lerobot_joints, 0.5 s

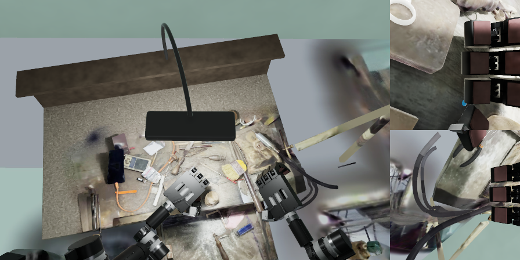R joints 94 -71 -114 -83 -18 -6 -3, 429 -291 79, 30 52 -80, 93 -36 11, 63, tips -26 91 162, -21 154 180, -26 178 157, -24 197 129. L joints 57 108 161 8 149 -51 7, 443 18 6, -10 -86 -50, -99 4 12, 5, tips -18 -101 154, -32 -101 124, -39 -121 101, -37 -138 75. Camera 42 24 1452, 43 1 -90, 1 -100 -1
{"right_j1.pos": 94.5, "right_j2.pos": -71.5, "right_j3.pos": -114.3, "right_j4.pos": -82.7, "right_j5.pos": -18.2, "right_j6.pos": -6.2, "right_j7.pos": -3.4, "right_grip.pos": 54, "right_thumb_x.pos": -25.8, "right_thumb_y.pos": 90.8, "right_thumb_z.pos": 161.9, "right_index_x.pos": -21.2, "right_index_y.pos": 154.2, "right_index_z.pos": 180.2, "right_middle_x.pos": -26.1, "right_middle_y.pos": 178.0, "right_middle_z.pos": 157.1, "right_ring_x.pos": -24.4, "right_ring_y.pos": 197.0, "right_ring_z.pos": 129.3, "left_j1.pos": 56.8, "left_j2.pos": 107.8, "left_j3.pos": 161.0, "left_j4.pos": 7.9, "left_j5.pos": 148.6, "left_j6.pos": -51.0, "left_j7.pos": 7.1, "left_grip.pos": 4, "left_thumb_x.pos": -18.2, "left_thumb_y.pos": -100.6, "left_thumb_z.pos": 154.0, "left_index_x.pos": -31.7, "left_index_y.pos": -101.4, "left_index_z.pos": 123.9, "left_middle_x.pos": -38.7, "left_middle_y.pos": -121.0, "left_middle_z.pos": 101.0, "left_ring_x.pos": -37.2, "left_ring_y.pos": -138.0, "left_ring_z.pos": 74.9}

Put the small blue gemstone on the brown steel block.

{"right_j1.pos": 94.5, "right_j2.pos": -71.5, "right_j3.pos": -114.3, "right_j4.pos": -82.7, "right_j5.pos": -18.2, "right_j6.pos": -6.2, "right_j7.pos": -3.4, "right_grip.pos": 53, "right_thumb_x.pos": -25.0, "right_thumb_y.pos": 91.0, "right_thumb_z.pos": 162.1, "right_index_x.pos": -21.4, "right_index_y.pos": 154.0, "right_index_z.pos": 180.0, "right_middle_x.pos": -26.2, "right_middle_y.pos": 177.8, "right_middle_z.pos": 156.9, "right_ring_x.pos": -24.7, "right_ring_y.pos": 196.6, "right_ring_z.pos": 129.0, "left_j1.pos": 58.5, "left_j2.pos": 103.6, "left_j3.pos": 155.4, "left_j4.pos": 18.0, "left_j5.pos": 153.2, "left_j6.pos": -43.1, "left_j7.pos": 9.4, "left_grip.pos": 3, "left_thumb_x.pos": -18.4, "left_thumb_y.pos": -100.6, "left_thumb_z.pos": 154.1, "left_index_x.pos": -31.7, "left_index_y.pos": -100.7, "left_index_z.pos": 123.3, "left_middle_x.pos": -38.8, "left_middle_y.pos": -120.8, "left_middle_z.pos": 100.9, "left_ring_x.pos": -37.3, "left_ring_y.pos": -137.9, "left_ring_z.pos": 74.9}
